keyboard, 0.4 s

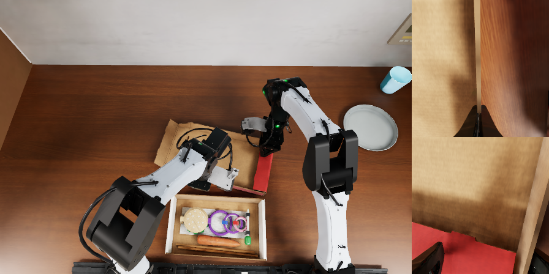R 186 829 347, -17 94 -30, 17 33 93, 65. L -23 825 241, -3 100 8, -26 7 -96, 3. Camera 868, -1 91 42, 100 1 0

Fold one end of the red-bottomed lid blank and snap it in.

R> x1 L> x3
